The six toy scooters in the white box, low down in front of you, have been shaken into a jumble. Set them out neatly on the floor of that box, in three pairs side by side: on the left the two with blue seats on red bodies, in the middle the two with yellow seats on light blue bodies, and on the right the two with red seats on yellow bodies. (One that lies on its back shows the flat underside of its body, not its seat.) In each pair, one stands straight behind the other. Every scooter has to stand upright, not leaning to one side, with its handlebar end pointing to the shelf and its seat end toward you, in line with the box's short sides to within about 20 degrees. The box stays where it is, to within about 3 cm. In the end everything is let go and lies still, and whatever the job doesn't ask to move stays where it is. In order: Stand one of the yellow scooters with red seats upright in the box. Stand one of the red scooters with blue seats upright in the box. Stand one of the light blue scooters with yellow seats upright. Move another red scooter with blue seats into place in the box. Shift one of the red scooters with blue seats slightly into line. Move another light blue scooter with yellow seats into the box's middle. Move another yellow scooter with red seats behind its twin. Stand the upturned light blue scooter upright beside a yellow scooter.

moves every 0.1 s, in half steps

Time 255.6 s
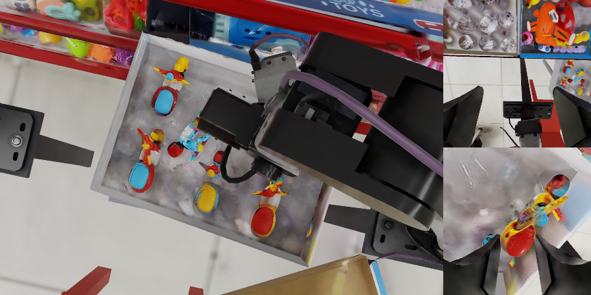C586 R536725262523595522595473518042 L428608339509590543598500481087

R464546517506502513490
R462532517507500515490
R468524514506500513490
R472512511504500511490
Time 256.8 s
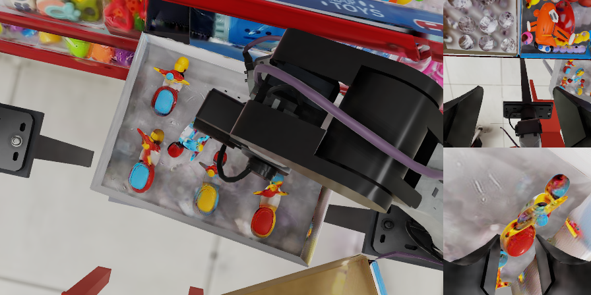C586 R533731264519595524596476517042 L428608339509590543598500481087

R496502499
R501502496
R501500496
hold
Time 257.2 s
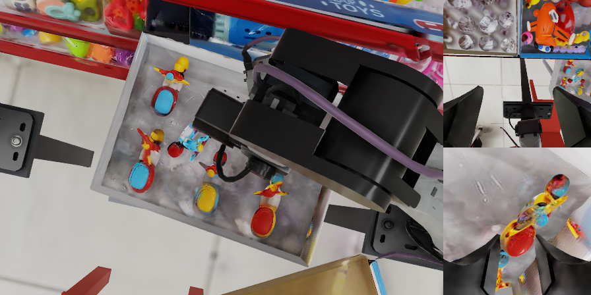C586 R533731264519595524596477517042 L428608339509590543598500481087

hold
hold
hold
R502500500500500500523
R502500500500500500523
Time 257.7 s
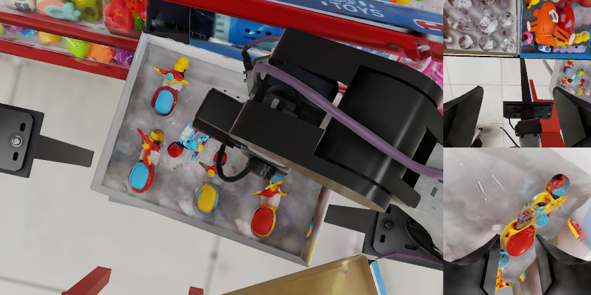C586 R533731264519595523596477517053 L428608339509590543598500481087

R500498500500500500521
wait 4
R498488500
R494478501
R489460498500498500500
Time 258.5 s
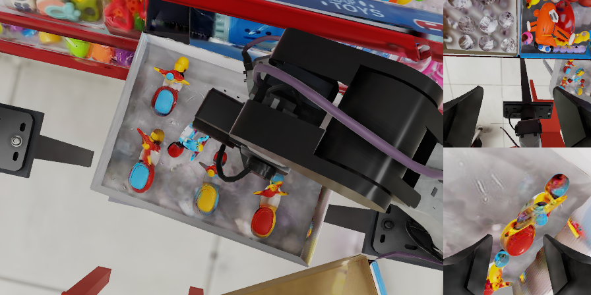C586 R532730264519595523596477517064 L428608339509590543598500481087

R483442497498496500500
R476440500494478503500
R475448498491460504500
R471464499488434502493
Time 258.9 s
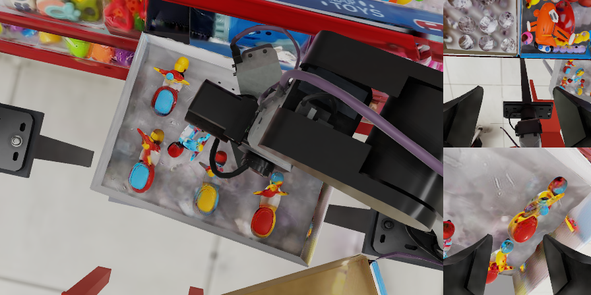C586 R528723266513596524595481526063 L428608339509590543598500481087

R465472500486416503493
R460478503488402502500
R449478511491396506500
R434478518496388511500
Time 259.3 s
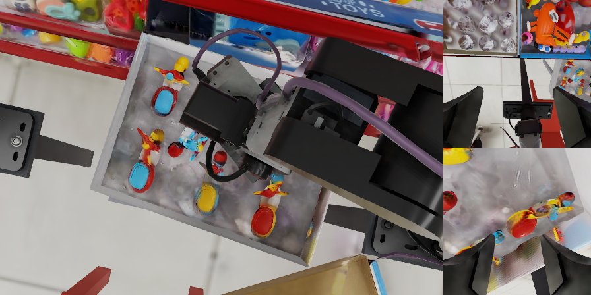C586 R527722265507598519575482564058 L428608339509590543598500481087

R423476524499384514500
R419476527503380518500
R416476528508378519500
R414474528512376520500
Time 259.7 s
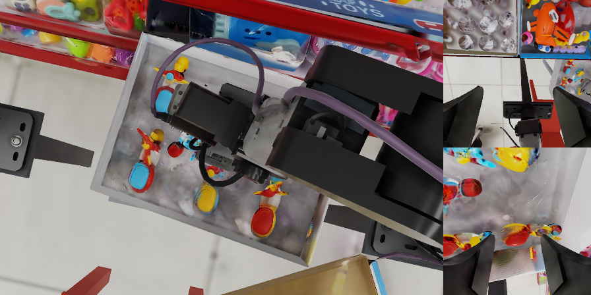C586 R521721268494598516531486594058 L428608339509590543598500481087

R415474526516374521500
R417472523520374523500
R420472521525374524500
R420470519529374523500
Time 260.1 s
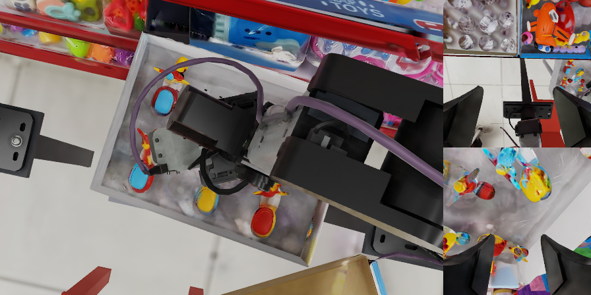C586 R515720271480597514475482595058 L428608339509590543598500481087

R416468519533374526500
R418464519535378526500
R420462517538382528500
R451472509528404517500
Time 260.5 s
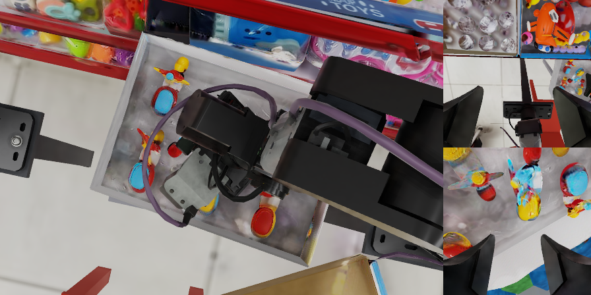C586 R509720272469595509430471565058 L428608339509590543598500481087

R478484500519426507500
R486486503513454504500
R483484505507472507500
R481484506506484509500
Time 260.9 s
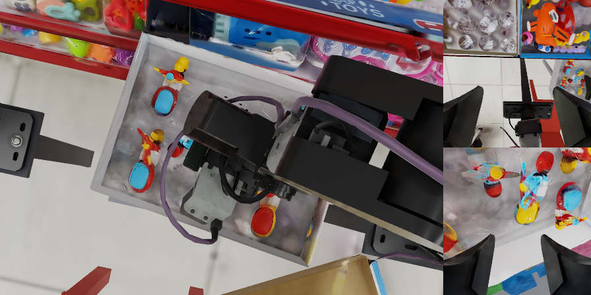C586 R509719272468595507417469546058 L428608339509590543598500481087

R482484503504490509500
R482484503502494510500
R484484503502494510500
R483484505502496510500
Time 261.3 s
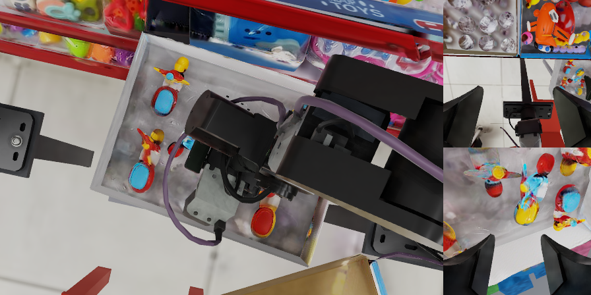C586 R508719271467594506416468543058 L428608339509590543598500481087

R485486505501498508500
R487492504501500506500
R494496501
hold
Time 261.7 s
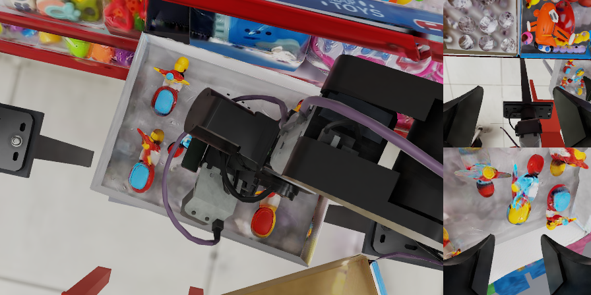C586 R506718272464593506416465542058 L428608339509590543598500481087

hold
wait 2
R502502502505490495505
R505502503509480492505
R505502507514468489500
